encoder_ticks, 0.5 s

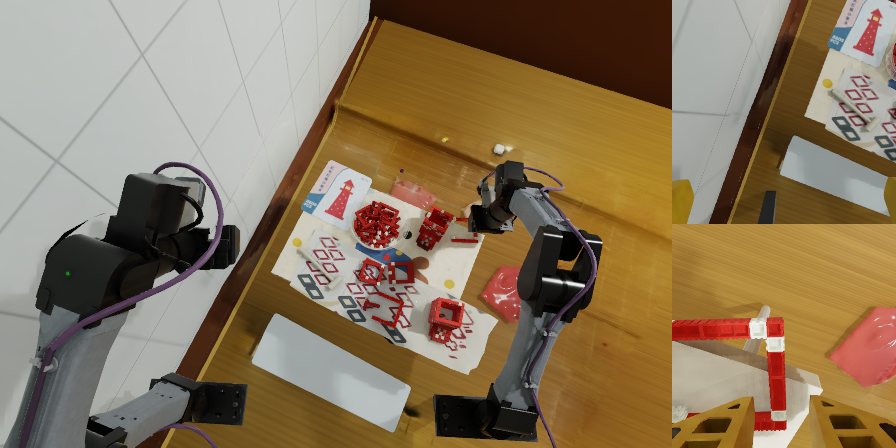R joints -7 141 102 -47 -1 -7, 462 -364 32, 6 1 -100, 0 -100 -1, 23. L joints -16 77 99 -84 -7 -15, 269 252 409, 48 -1 -88, 0 -100 1, 93. Camera 75 21 997, 36 1 -93, 5 -100 1
1969,3657,3204,1510,2036,1972,23,1865,2923,3172,1089,1965,1880,93

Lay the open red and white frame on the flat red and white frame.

1972,3671,3176,1566,2037,1971,23,1865,2923,3172,1089,1965,1880,93
